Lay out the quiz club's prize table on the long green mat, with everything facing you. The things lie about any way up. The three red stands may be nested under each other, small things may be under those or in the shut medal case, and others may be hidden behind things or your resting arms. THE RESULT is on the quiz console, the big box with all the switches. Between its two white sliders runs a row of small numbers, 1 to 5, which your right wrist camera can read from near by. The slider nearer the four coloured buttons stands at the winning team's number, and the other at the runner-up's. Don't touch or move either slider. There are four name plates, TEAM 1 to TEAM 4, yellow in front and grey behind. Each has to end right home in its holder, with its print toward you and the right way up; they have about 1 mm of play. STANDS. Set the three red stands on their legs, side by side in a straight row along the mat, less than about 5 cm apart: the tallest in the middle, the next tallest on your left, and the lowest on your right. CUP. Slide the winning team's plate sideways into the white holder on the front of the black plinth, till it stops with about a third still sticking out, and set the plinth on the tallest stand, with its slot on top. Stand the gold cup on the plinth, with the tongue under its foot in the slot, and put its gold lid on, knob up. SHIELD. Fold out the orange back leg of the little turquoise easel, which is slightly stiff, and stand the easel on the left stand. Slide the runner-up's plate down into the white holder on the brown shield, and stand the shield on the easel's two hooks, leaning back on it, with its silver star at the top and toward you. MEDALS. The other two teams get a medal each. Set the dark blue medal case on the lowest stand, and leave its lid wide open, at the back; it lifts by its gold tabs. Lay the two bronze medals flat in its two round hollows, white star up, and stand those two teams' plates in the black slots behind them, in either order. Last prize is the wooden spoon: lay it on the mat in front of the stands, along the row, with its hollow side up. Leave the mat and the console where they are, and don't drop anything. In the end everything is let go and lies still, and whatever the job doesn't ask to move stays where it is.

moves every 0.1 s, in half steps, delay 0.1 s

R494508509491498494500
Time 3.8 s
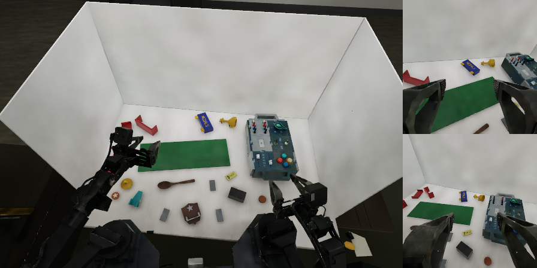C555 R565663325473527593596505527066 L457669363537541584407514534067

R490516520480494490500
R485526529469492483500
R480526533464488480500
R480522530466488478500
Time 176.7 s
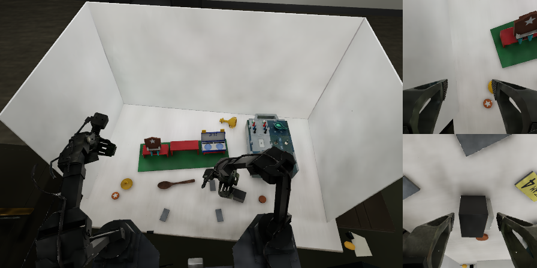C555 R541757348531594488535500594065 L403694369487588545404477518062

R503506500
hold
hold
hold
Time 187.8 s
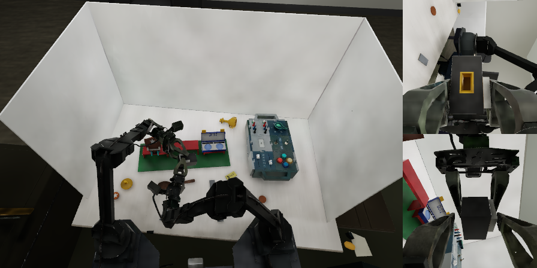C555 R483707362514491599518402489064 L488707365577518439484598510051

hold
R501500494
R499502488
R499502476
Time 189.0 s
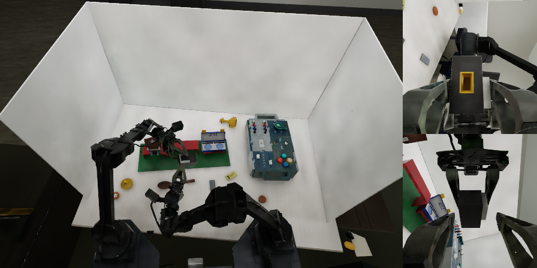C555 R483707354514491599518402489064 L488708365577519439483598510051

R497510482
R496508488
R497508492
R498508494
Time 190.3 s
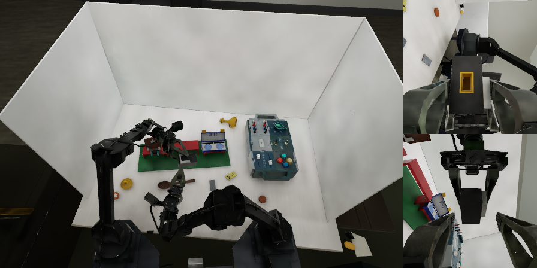C555 R482708351514491599517402489064 L488709366577522440483598513051

L504528535546498500490
L503526540548498501490
L501524544551498501490
L500522546550500502490
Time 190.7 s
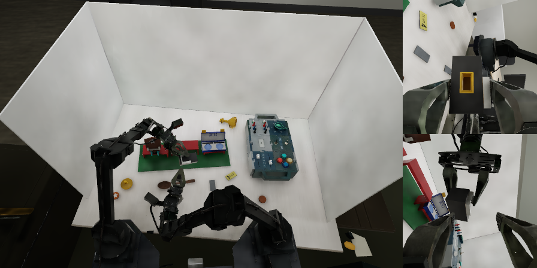C555 R482708351514491599517402489064 L488715371578536448482591537051

L497522548550502502490
L497520548550504502490
L495518552551502504490
L495512552549504505490
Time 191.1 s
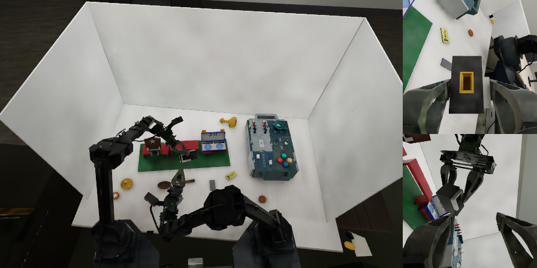C555 R482708351514491599517402489064 L488720378576550459482577561051

L491512554549504505490
L490510556549506505490
L491508557550506507490
L489506559549508508490
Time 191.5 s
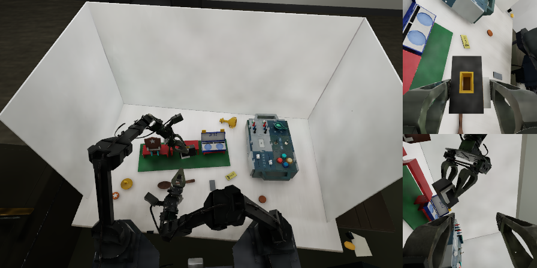C555 R482708351514491599517402489064 L486724385573562472482557580051

L489504559549508508490
L487504558547510509490
L486502561549508508490
L486504561547510509490
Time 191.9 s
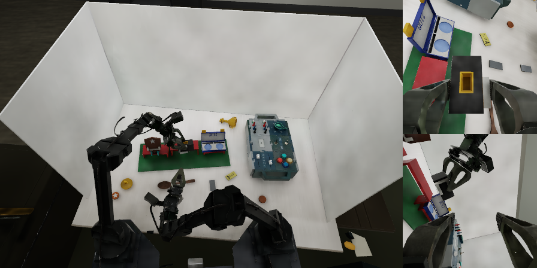C555 R482708351514491599517402489064 L484726394569571486485533593051

L485504562546508510490
L488502544532506508490
L493508533522502506490
L497516522514502502490
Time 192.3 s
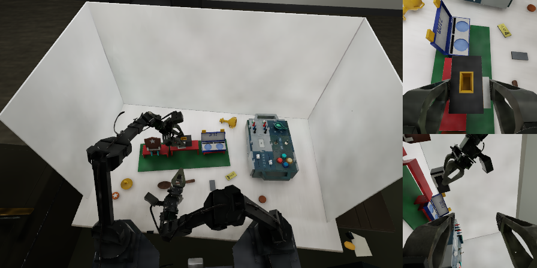C555 R482708351514491599517402489064 L481729401565576499488511599051

L497522520511502501490
L498524514508500501490
L499526511
L498526507504500502490
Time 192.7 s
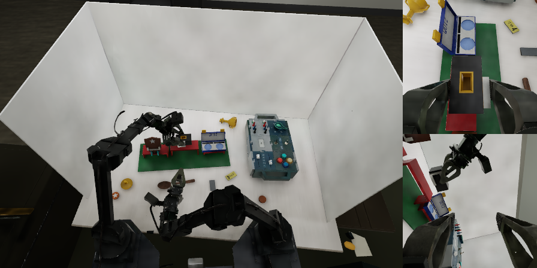C555 R482708351514491599517402489064 L481730404564577503490504599051

L499528506
L498528507502500503490
L498528507
L499520506
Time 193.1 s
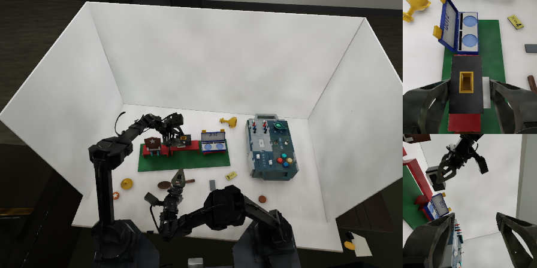C555 R482708351514491599517402489064 L480733405563577505490502600051

L500516503
L500512500
L500512500
L502512499
L500512500
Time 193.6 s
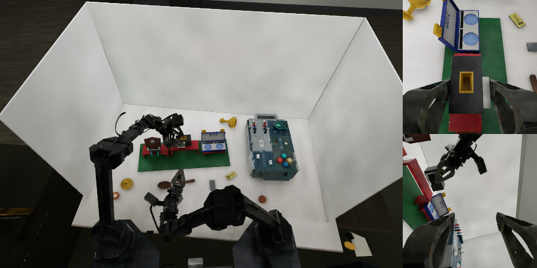C555 R482708351514491599517402489064 L480734405563578505490501599051

L502510499
L501504502
hold
hold
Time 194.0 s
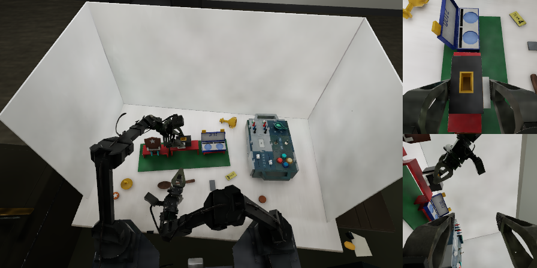C555 R482708351514491599517402489064 L480736405563578505490502599051

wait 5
L500506503502504499490
L501510504
L499514506502504499490
L500514503
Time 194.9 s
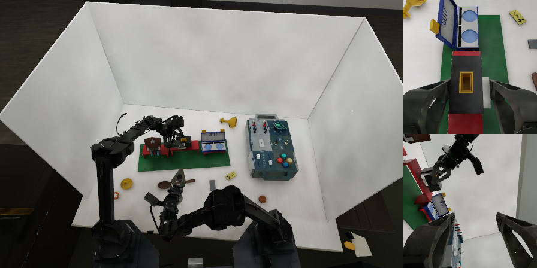C555 R482708351514491599517402489064 L481737405563578504492501600051

L498514504
L500512503
L500510503
L498508501
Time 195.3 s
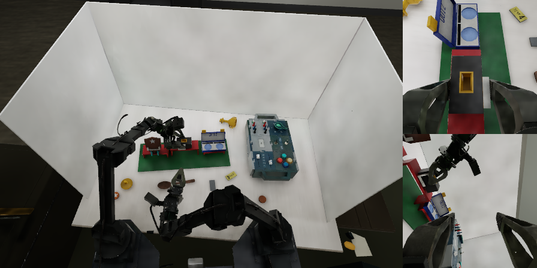C555 R482708351514491599517402489064 L481740405563578504493501600051

hold
hold
hold
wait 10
L500500500500500500516
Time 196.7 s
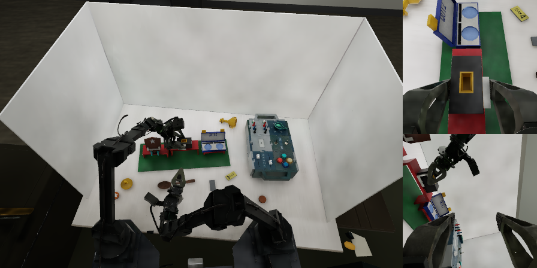C555 R482708351514491599517402489064 L481740405563577504493501600051

L502500499500500500516
L500500500500500500513
hold
hold
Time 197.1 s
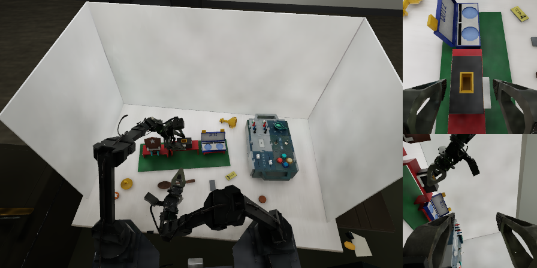C555 R482708351514491599517402489064 L481740405563577504493501600065

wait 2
R518510517493508508500 L493494500
R534518532488516517500 L487488500
R551526544484524525500 L474472499
R562526551483528531500 L462454499
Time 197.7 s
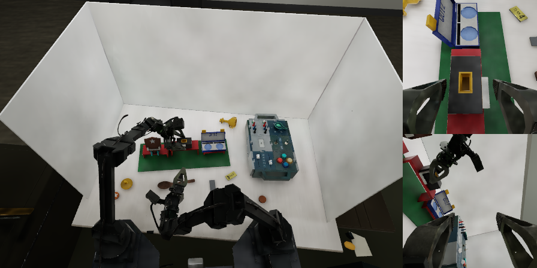C555 R485711353519496598522403492064 L481740405563577503493501600065

R558520543484526532500 L447434500501496502500
R555518536485524529500 L438428497500494503500
R545512526488520524500 L445434497498494501500
R548516523489522526500 L445442484490484507500
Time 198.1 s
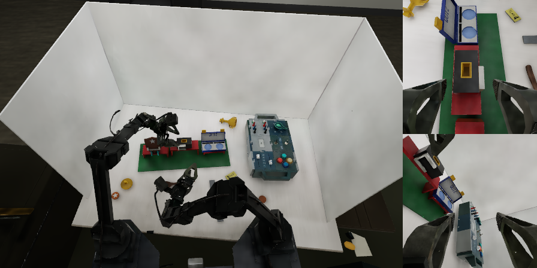C555 R494716360533509594537407496064 L473731404563578504492502600065

R554518524490526530500 L445444474485474514500
R542512518491520522500 L460456480490480510500
R541510517493520523500 L457460477491478512500
R546516518492524529500 L450462471487470515500
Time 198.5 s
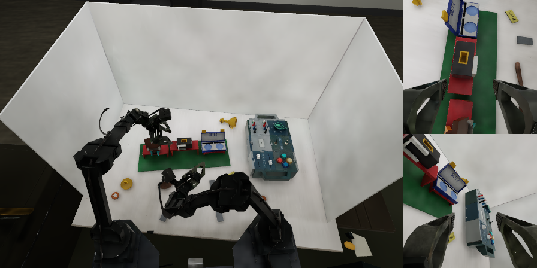C555 R502720364543519588549413495064 L465723401558581505480508598065

R553520517493530533500 L444456467485464517500
R557522519493532533500 L442458464486462518500
R555520513493532533500 L442464461486462518500
R553522510494532535500 L442464461488462517500
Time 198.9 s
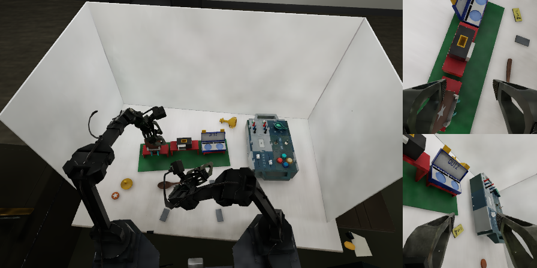C555 R510724367553531579563423488064 L457716395549587508459515590065

R550520507496534534500 L444466463489462516500
R548520506497534532500 L444470460489460516500
R545520503496534531500 L444472460492460516500
R544518502499534531500 L446474459492460516500
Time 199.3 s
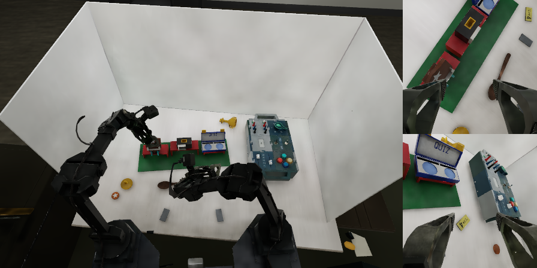C555 R518728368560543567573436476064 L449710388538592512437517576065

R542518498499536531500 L447476460495460516500
R539518498500536530500 L447478460495458516500
R538518496500536530500 L446482459495458514500
R536518495500536530500 L446484459497458512500
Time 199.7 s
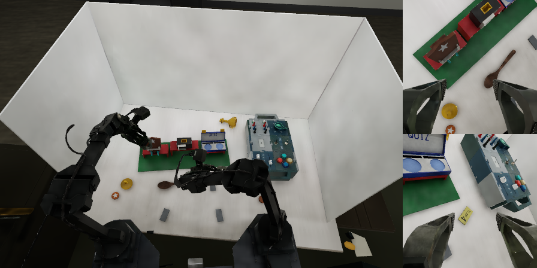C555 R525732368564554554576449460064 L441706381527595516419513557065

R532516493502536529500 L446484459498458514500
R530514492502536529500 L447486460498458514500
R519508495502524519500 L465494474500472510500
R515508496503522518500 L467496477500476507500
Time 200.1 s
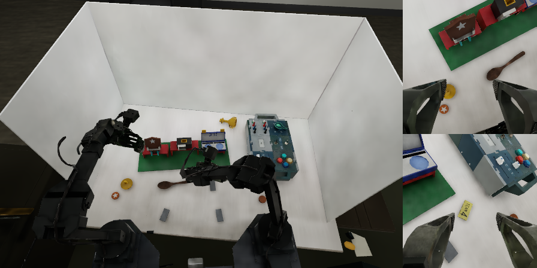C555 R530736367565564541573462443064 L433702374516596521407508535065

R515508493502522516500 L466498476500474507500
R515508493502522516500 L463496478500472507500
R513504497501516512500 L473500485499482506500
R510502497501512512500 L477502487499484506500
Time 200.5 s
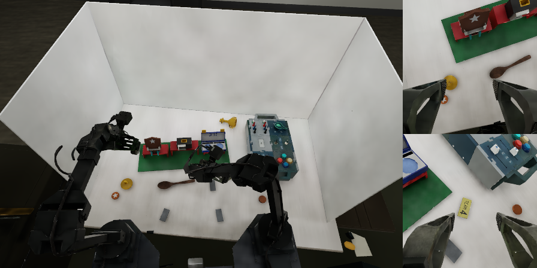C555 R532737366564569535569469434064 L429700369511597524403505522065

R510502497500512510500 L479504489499486506500
R508502497500512510500 L479504489499486506500
R508502497502512509500 L479504489499486506500
R509500498502512509500 L477504490499486506500
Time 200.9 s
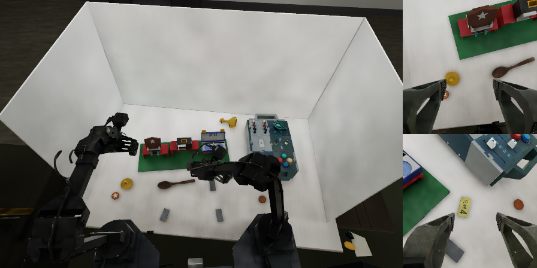C555 R533738366563572531565473429064 L427699367507597525401503515065

R509500498502512509500 L478502491501484504500
R507500500502510509500 L481504492500486503500
R506500498501506504500 L485506497498492504500
R503498498 L487508500
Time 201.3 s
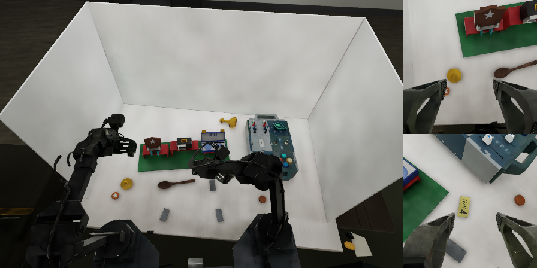C555 R534739366561574528562477425064 L425698365504596526400502508065

R503498498 L490510500
L491508502
L493510500
L493510500
